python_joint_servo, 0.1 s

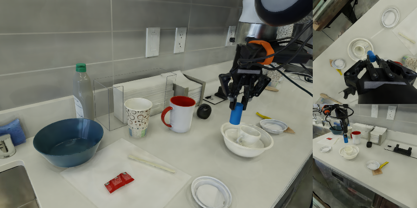R joints -13 -11 9 -142 1 129 33, 446 -29 158, -2 -1 -100, 59 81 -2, 29. Camera 221 490 396, 66 -61 -44, -65 -76 6
arm.servo_j([-0.224, -0.200, 0.163, -2.474, 0.017, 2.260, 0.568])
arm.gripper.move(0.029)

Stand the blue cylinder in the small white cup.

arm.servo_j([-0.241, -0.265, 0.114, -2.537, 0.033, 2.279, 0.466])
arm.gripper.move(0.000)
